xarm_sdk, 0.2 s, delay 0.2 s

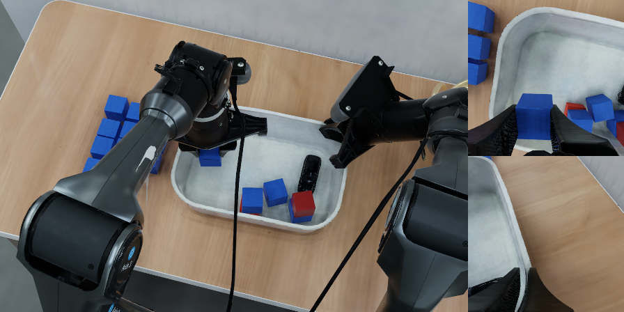R 379 -51 68, 15 66 -73, 94 -33 -11, 10. L 276 114 114, 5 -1 -100, 28 -96 2, 30. Camera -115 -28 959, 41 11 -90, 26 -97 0
right.set_servo_cartesian([379.4, -50.5, 68.3, -171.7, -42.4, 64.8])
right.set_gripper_position(83)
left.set_servo_cartesian([275.8, 114.3, 113.8, 178.6, -2.8, 16.3])
left.set_gripper_position(254)

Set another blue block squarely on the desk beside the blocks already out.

right.set_servo_cartesian([379.3, -50.6, 68.3, -171.7, -42.3, 64.8])
right.set_gripper_position(45)
left.set_servo_cartesian([250.5, 184.2, 108.1, 180.6, -1.7, 6.1])
left.set_gripper_position(0)
